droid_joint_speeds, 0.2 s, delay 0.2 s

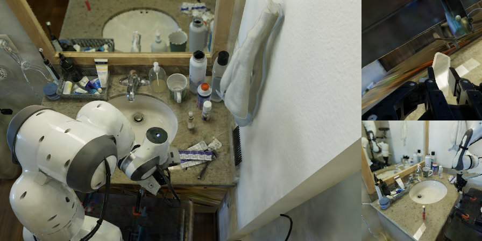R joints -10 10 -17 -164 14 163 -11, 256 -152 20, -16 9 -98, 52 86 0, 23. Camera -65 -288 1186, 46 4 -89, 7 -100 -1

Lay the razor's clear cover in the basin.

[-0.06, -0.07, 0.04, -0.02, -0.06, -0.04, 0.04, 1.00]
